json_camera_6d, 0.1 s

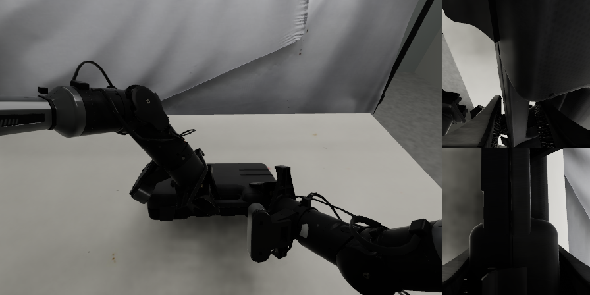R 71 108 446, -49 -10 87, 1 -99 -10, 53. L -18 107 418, 49 76 43, 4 -51 86, 27. Camera 489, -2 -74 -67
{"right": {"position": [0.071, 0.108, 0.446], "rotation": [-0.872, 0.039, -0.488, 0.013, -0.995, -0.103], "gripper": 0.053}, "left": {"position": [-0.018, 0.107, 0.418], "rotation": [-0.874, 0.401, 0.275, 0.035, -0.512, 0.858], "gripper": 0.027}}

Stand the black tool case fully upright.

{"right": {"position": [0.068, 0.091, 0.423], "rotation": [-0.867, 0.036, -0.497, -0.031, -0.999, -0.018], "gripper": 0.012}, "left": {"position": [-0.034, 0.109, 0.392], "rotation": [-0.886, 0.403, 0.229, -0.015, -0.518, 0.855], "gripper": 0.041}}
